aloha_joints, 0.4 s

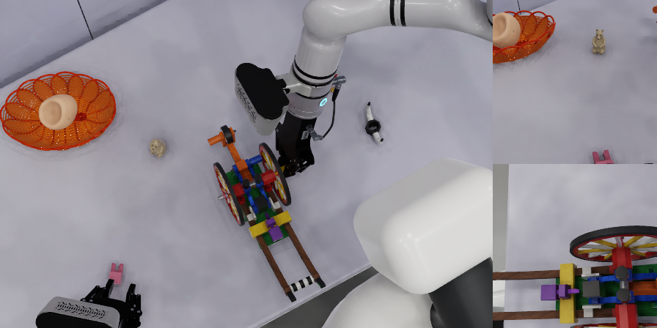R joints 68 98 -139 -52 -81 -71 -223, 311 -34 81, -21 29 -93, 96 -12 -26, 14. L joints 17 -106 79 83 101 63 -93, 290 274 38, 54 -46 -70, -69 -72 -6, 27. Camera 14 224 1205, 28 -17 -94, -53 -85 0
[0.292, -1.852, 1.384, 1.444, 1.771, 1.106, -1.632, 0.42, 1.195, 1.707, -2.434, -0.910, -1.415, -1.231, -3.891, 0.21]

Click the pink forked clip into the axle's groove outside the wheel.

[0.334, -1.862, 1.346, 1.422, 1.751, 1.085, -1.678, 0.43, 1.195, 1.707, -2.434, -0.910, -1.415, -1.231, -3.891, 0.14]
